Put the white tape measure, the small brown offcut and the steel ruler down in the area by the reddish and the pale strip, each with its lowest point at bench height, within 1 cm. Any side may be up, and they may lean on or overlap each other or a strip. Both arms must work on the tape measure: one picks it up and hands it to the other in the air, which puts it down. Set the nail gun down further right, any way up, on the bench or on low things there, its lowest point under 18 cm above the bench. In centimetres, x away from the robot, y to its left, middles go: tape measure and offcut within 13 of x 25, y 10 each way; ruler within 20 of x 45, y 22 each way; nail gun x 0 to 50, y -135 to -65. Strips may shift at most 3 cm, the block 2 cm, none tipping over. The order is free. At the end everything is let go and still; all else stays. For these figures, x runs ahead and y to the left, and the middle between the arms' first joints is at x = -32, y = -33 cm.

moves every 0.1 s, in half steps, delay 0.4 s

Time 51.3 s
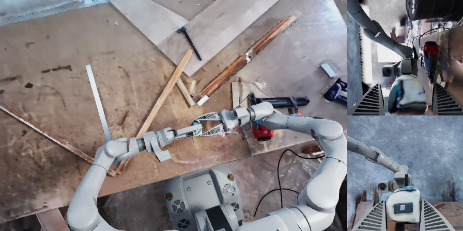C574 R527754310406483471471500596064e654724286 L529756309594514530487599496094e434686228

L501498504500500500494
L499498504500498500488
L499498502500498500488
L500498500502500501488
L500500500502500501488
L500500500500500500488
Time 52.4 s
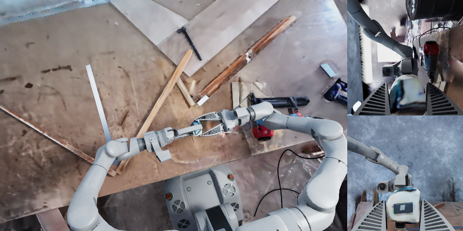C574 R527754310406483471471500596064e654724286 L529755310594514530487599496070e434686228

hold
hold
R500502500500500500535
R500502500500500500535
R500500500500500500522
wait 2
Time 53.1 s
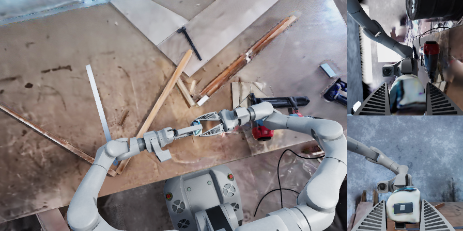C574 R527754310406483471471500596076e654724286 L529755310594514530487599496070e434685228

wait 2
R513502506 L487498496
R524506510 L475496492
R545512516 L449500489499500504500
R561514519 L433506488497500510500
R552514516 L442504492498500508500
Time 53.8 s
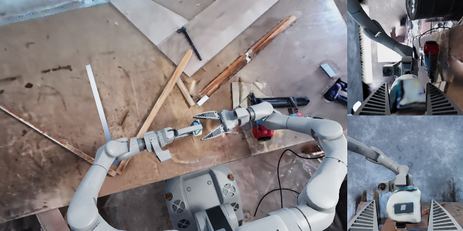C574 R528754310406483471470500595097e655725285 L529755309594514530487599496070e433685227

R534512511 L444512499496500513500
R525508508 L437524501494500521500
R522508509 L436524503493498523500
R513506504e505512489 L436524503492498525500
R504504501e504510489 L432530504492500527500
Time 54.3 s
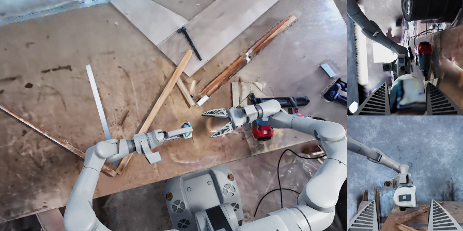C574 R539756313406483471470500595097e657725283 L514758307593523529478597493070e433682225

R503512497 L436528505492500525500
R501508496 L438530504492500525500
R501504498 L434530503492500527500
L438528504492500525500
L438528504492500525500
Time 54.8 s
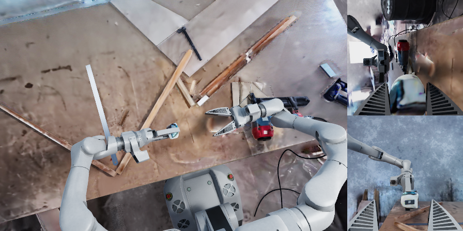C574 R541756314406483471471499596097e657727282 L500765308586543528459590487070e433678224

L434534503491500529500
L439530502492500527500
L440526505492500525500
L436528503492500525500
L441528503492502525500e520474531
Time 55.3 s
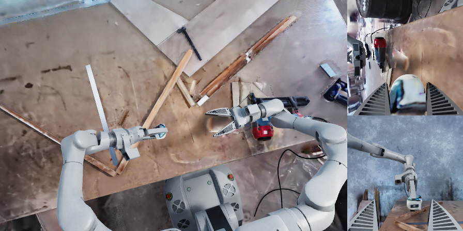C574 R541757314406483471471500596097e657727281 L482774308572566523437575480070e435673228

L439530502492502527500e523472534
L433522515496500528500
L438520512494500525500
L439526506492500525500
L438530504492500527500
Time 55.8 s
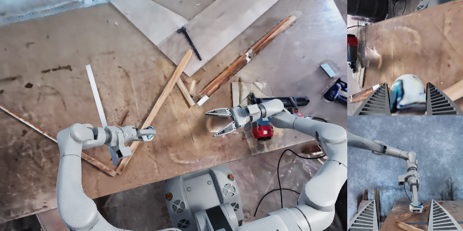C574 R541757314406483471471500596097e657727281 L468782308557580518424560476070e438669233

Re502508492 L440528505492500525500e526486537
Re502510492 L439526506492500525500e531486541
R503506499 L437522514494502527500
L440524511494502525500
L446538504493500523500
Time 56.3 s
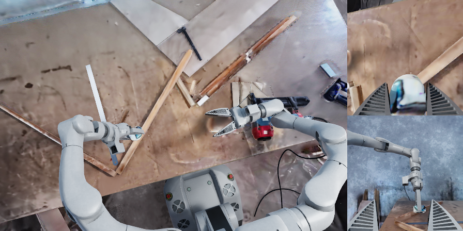C574 R541756314406483471470499595097e657727281 L451790308537592512412539472070e443666241

L448550501492500525500
L456548499494500521500
L470554497495500517500
L473566494493500517500e520528531
L480566492493500515500e520528531
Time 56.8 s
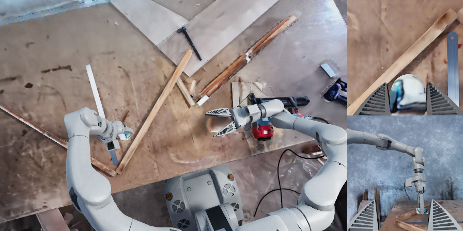C574 R541757314406483471471500596097e658728280 L435799310514599506405515471070e449667250

L487560496496500511500
L489560495497500510500
L496550492
L499538496
L499524497
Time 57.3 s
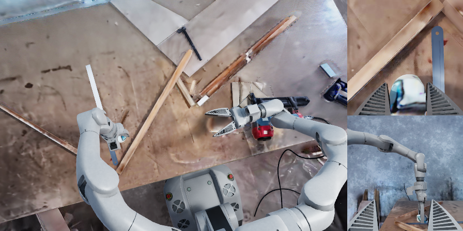C574 R541757314406483471471500596097e658728280 L429813309501600502405502470070e453673255

L499516497
L498508499
L498504499
L500502500500500500523
L500502500500500500523
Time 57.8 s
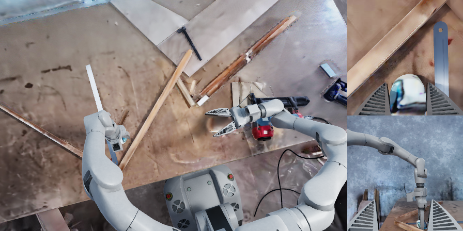C574 R541757314406483471471500596097e658728280 L428819308500600501405500470070e454677257

L500502500500500500515
hold
hold
hold
hold
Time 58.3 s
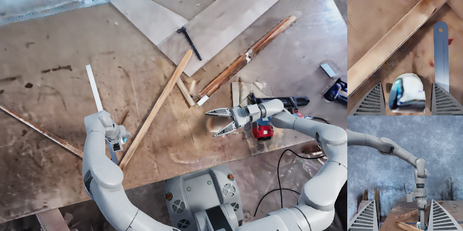C574 R541757314406483471471500596097e658728280 L428820308500600501405500470090e454677257

L498488499
L500474500
L500448500
L503432499
L501436498
L501446498
L501452498
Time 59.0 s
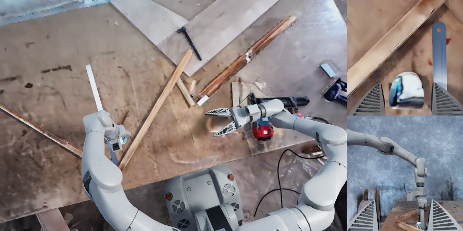C574 R541757314406483471471500596097e658728280 L428815309500600501405500470090e453675256

L501458498
L501466496
Re502508492 L502472494
Re502508492 L502478494
R501506498 L501486496
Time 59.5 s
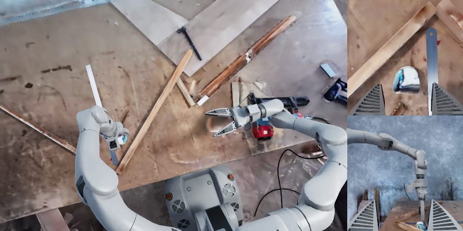C574 R541757314406483471471500596097e658728280 L428802309500600501405500470090e453667253

L501490496
R497496501 L501488496
R497496501 L501486496e511484504
L501486496e513484506
L504482508
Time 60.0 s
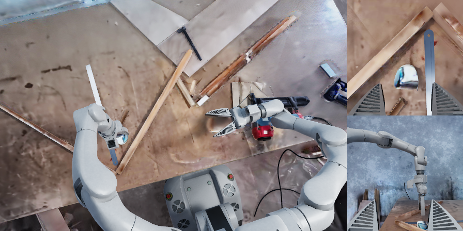C574 R541757314406483471470500596097e658729280 L428798309500600501404500470090e453664252

L505486504
L503492499
L503496497
L503498497
L503498497
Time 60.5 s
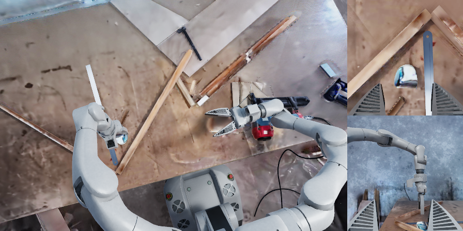C574 R541757314406483471470500596097e658729280 L428795309500600501405500470090e454662252

L501498496
L501498496
hold
hold
hold
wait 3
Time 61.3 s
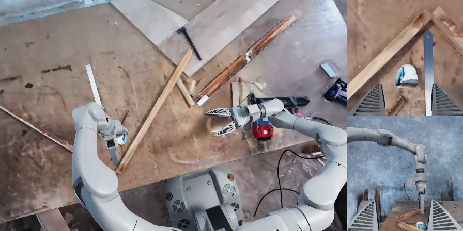C574 R541757314406483471471500596097e658729280 L428795309500600501405500470090e454661252

hold
hold
hold
hold
hold
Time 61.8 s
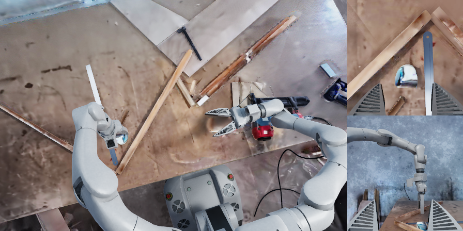C574 R541757314406483471471500596097e658729280 L428795309500600501405500470090e454661252

hold
hold
hold
hold
hold
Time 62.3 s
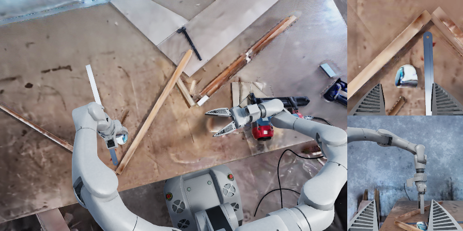C574 R541757314406483471471500596097e658729280 L428795309500600501405500470090e454661252

done
